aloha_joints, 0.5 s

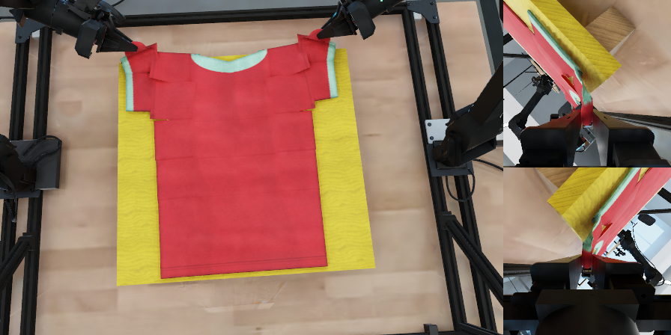R joints -67 106 64 -43 -64 -32, 247 -192 117, -30 85 -44, -69 12 71, 12. L joints 69 104 59 -37 64 28, 241 198 115, -26 -86 -44, 69 15 -70, 12. Camera -178 -27 812, 22 -1 -98, -6 -100 -1
[1.202, 1.810, 1.032, -0.637, 1.109, 0.493, 0.15, -1.176, 1.847, 1.123, -0.745, -1.119, -0.550, 0.15]

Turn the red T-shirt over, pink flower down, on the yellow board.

[1.203, 1.809, 1.039, -0.641, 1.110, 0.509, 0.00, -1.176, 1.847, 1.122, -0.736, -1.119, -0.544, 0.00]
